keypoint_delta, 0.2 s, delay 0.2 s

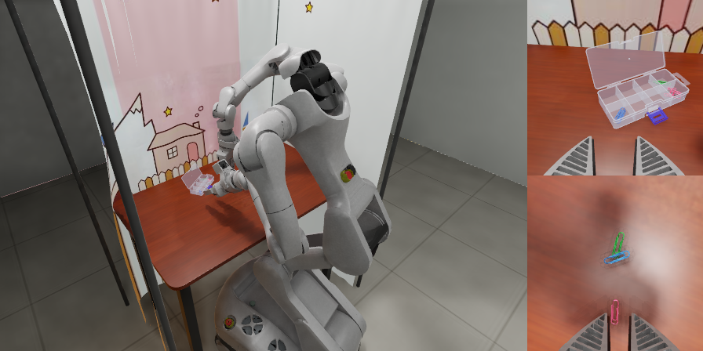R -163 886 1279, 0 100 0, -45 0 -89, 17. L -234 855 1135, -57 62 55, 70 0 72, 37. Base. Camera 923, 0 56 83, 100 0 0

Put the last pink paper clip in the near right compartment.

R502509502504499506495500500 L500500500503500503497500497
